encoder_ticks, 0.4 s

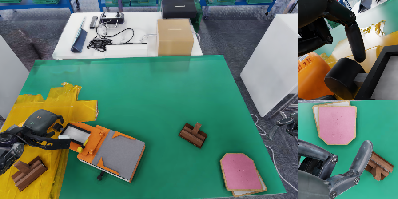R joints -26 -79 18 -104 -46 57 14, 291 -343 354, -47 53 -70, 88 31 -35, 62, tips 91 120 71, 58 149 148, 33 95 74, 11 104 76, -11 113 68. L joints -36 28 -32 -46 -60 4 -22, 500 358 63, 29 -5 -95, -77 58 -27, 42, tips 51 -123 97, 3 -141 151, -10 -96 73, -31 -98 75, -50 -97 68. Camera 153 -23 734, 59 -2 -81, -2 -100 1
1753,1148,2251,859,1524,2696,2211,62,91,120,71,58,149,148,33,95,74,11,104,76,-11,113,68,1640,2361,1679,1527,1365,2095,1800,42,51,-123,97,3,-141,151,-10,-96,73,-31,-98,75,-50,-97,68

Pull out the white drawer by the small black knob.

1753,1148,2251,859,1524,2696,2211,61,91,120,71,58,149,148,33,95,74,11,104,76,-11,113,68,1717,2473,1696,1183,1397,1915,1852,48,51,-123,96,3,-141,151,-10,-96,73,-31,-98,75,-50,-97,68
